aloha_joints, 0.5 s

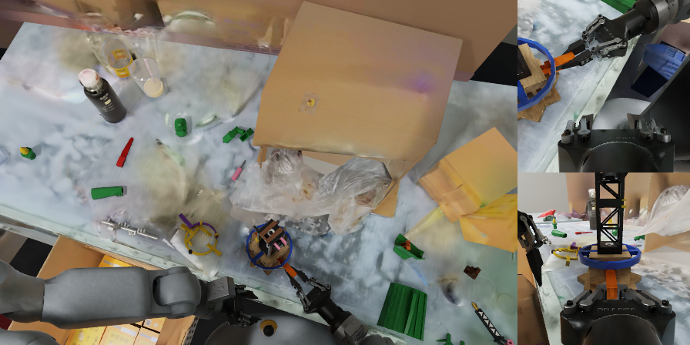R joints -112 70 19 108 1 16 -21, 274 -52 40, 74 63 -25, 64 -77 -1, 16. L joints -11 -32 100 -127 -61 26 4, 182 39 52, -10 -56 -82, -97 -12 20, 54. Camera 151 36 1158, 34 -1 -94, -4 -100 0
[-0.199, -0.557, 1.752, -2.225, -1.056, 0.447, 0.066, 0.53, -1.947, 1.220, 0.332, 1.882, 0.009, 0.281, -0.359, 0.16]

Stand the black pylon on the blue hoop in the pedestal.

[-0.199, -0.557, 1.752, -2.225, -1.056, 0.447, 0.066, 0.53, -1.926, 1.231, 0.321, 1.879, 0.000, 0.262, -0.357, 0.00]
